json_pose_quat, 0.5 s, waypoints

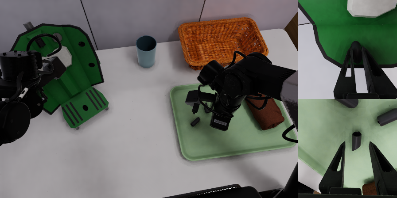R 266 -206 47, 0 0 -100, 88 -48 0, 32. L 406 335 202, 74 40 -54, -44 -32 -84, 13. Camera 69 47 674, 43 -7 -90, -16 -99 0
{"right": {"position": [0.266, -0.206, 0.047], "rotation": [0.000, -0.861, -0.509, 0.000], "gripper": 0.032}, "left": {"position": [0.406, 0.335, 0.202], "rotation": [0.405, -0.769, 0.421, -0.261], "gripper": 0.013}}

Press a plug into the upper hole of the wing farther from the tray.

{"right": {"position": [0.267, -0.207, 0.036], "rotation": [0.000, -0.860, -0.511, -0.001]}, "left": {"position": [0.407, 0.335, 0.201], "rotation": [0.404, -0.769, 0.421, -0.260], "gripper": 0.028}}
